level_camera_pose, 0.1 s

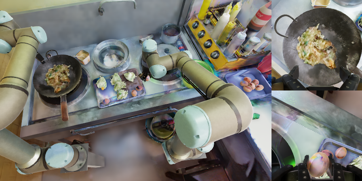R 61 882 560, 0 100 1, -77 0 -64, 43. L -636 760 626, 1 100 0, 83 0 -56, 87. Camera 1051, -2 88 47, 100 2 0
R515720390500600501423500436043 L341690407501600500583500444087

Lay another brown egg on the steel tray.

R497726392500600501427500432003
